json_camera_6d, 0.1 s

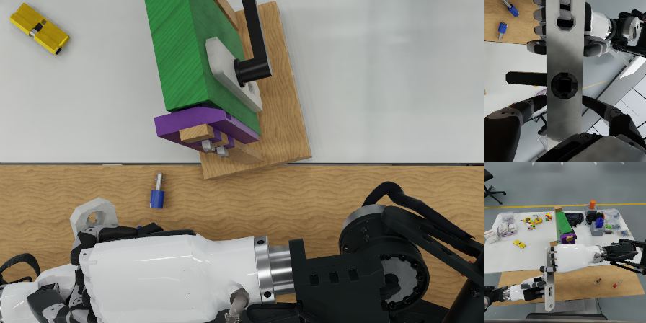R -125 98 559, -58 -13 81, -78 39 -49, 37, tips -3 107 205, -4 164 212, -13 120 143, -34 125 144, -52 130 146. L -125 139 595, 55 -1 -84, 77 -37 51, 38, tips 11 106 207, 12 164 212, 20 119 144, 41 125 145, 59 131 146. Camera 859, -21 -8 -97
{"right": {"position": [-0.125, 0.098, 0.559], "rotation": [0.249, 0.912, 0.327, -0.777, 0.390, -0.494], "gripper": 0.037, "thumb": [-0.003, 0.107, 0.205], "index": [-0.004, 0.164, 0.212], "middle": [-0.013, 0.120, 0.143], "ring": [-0.034, 0.125, 0.144], "little": [-0.052, 0.130, 0.146]}, "left": {"position": [-0.125, 0.139, 0.595], "rotation": [0.316, 0.927, 0.200, 0.773, -0.374, 0.512], "gripper": 0.038, "thumb": [0.011, 0.106, 0.207], "index": [0.012, 0.164, 0.212], "middle": [0.020, 0.119, 0.144], "ring": [0.041, 0.125, 0.145], "little": [0.059, 0.131, 0.146]}}

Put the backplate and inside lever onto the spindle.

{"right": {"position": [-0.125, 0.098, 0.559], "rotation": [0.249, 0.912, 0.327, -0.776, 0.390, -0.495], "gripper": 0.049, "thumb": [-0.003, 0.107, 0.205], "index": [-0.004, 0.164, 0.212], "middle": [-0.013, 0.120, 0.143], "ring": [-0.034, 0.125, 0.144], "little": [-0.052, 0.130, 0.146]}, "left": {"position": [-0.125, 0.139, 0.595], "rotation": [0.316, 0.928, 0.200, 0.773, -0.373, 0.512], "gripper": 0.000, "thumb": [0.011, 0.105, 0.207], "index": [0.012, 0.165, 0.213], "middle": [0.020, 0.119, 0.144], "ring": [0.041, 0.125, 0.145], "little": [0.059, 0.131, 0.146]}}
